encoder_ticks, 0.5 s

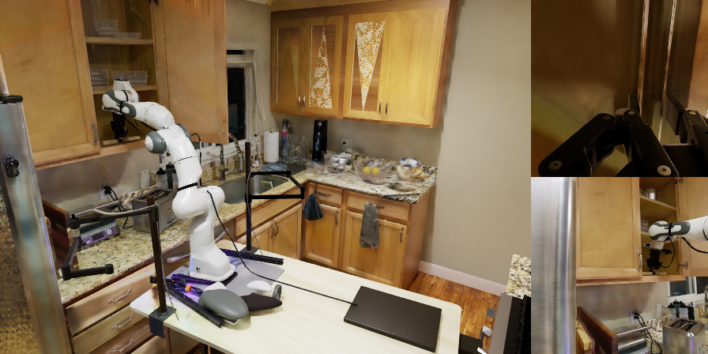R joints -16 26 1 -51 2 95 -97, 712 -184 533, 29 -4 -96, -95 15 -29, 27. Camera -994 1187 959, 46 -83 -31, -88 -48 0
1871,2342,2054,1464,2068,3126,950,27

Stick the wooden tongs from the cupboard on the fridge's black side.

1853,2114,2060,1198,2078,3178,935,0
